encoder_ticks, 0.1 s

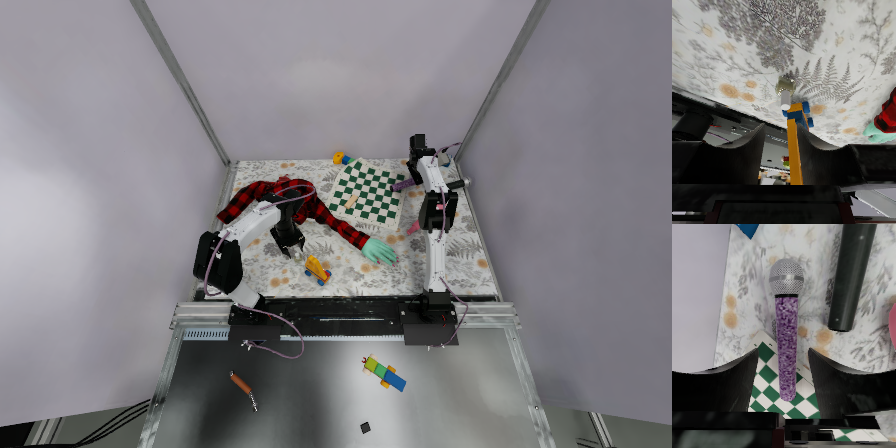R joints 0 149 142 -54 27 68, 598 -353 71, 42 -46 -78, -90 -34 -28, 70. L joints -25 91 68 -69 -1 -58, 210 174 102, -3 2 -100, 55 -84 -4, 45. Camera -184 5 957, 51 1 -86, 0 -100 -2
2051,3748,3658,1428,2357,2817,70,1763,3085,2824,1259,2042,1383,45

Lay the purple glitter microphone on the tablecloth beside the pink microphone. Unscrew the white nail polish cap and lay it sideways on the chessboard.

2051,3713,3547,1531,2360,2824,70,1757,3098,2779,1331,2041,1423,46
